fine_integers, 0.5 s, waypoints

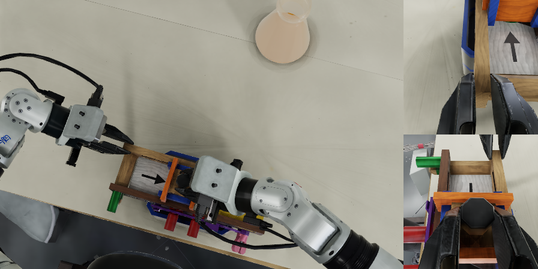R 222 10 144, 8 86 -50, 100 -9 0, 22. L 264 118 109, -6 -87 -50, -100 7 0, 12. Camera 102 -44 918, 25 6 -97, 22 -98 0
22247,984,14362,-16656,-15270,-9601,2155,26406,11846,10910,15128,-16250,8762,1165

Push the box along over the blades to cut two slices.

21909,-3870,14360,-16627,-15338,-9569,0,26307,11744,10693,15113,-16238,8628,0
